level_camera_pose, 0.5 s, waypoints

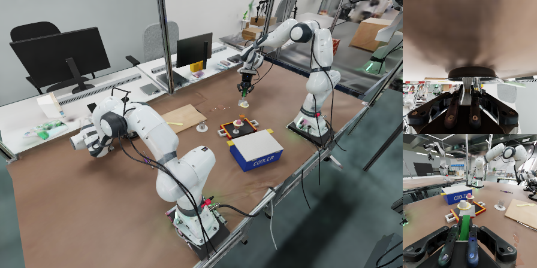R 325 814 1263, -21 37 -90, -97 -1 23, 20. L -498 906 971, 54 40 74, -81 -1 59, 20. Camera 964, 0 70 72, 100 0 0
R581704566479537410403499523020 L375727493554540574419499559020

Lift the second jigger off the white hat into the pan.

R581704566478537410403499523000 L375727493553540574419499559060
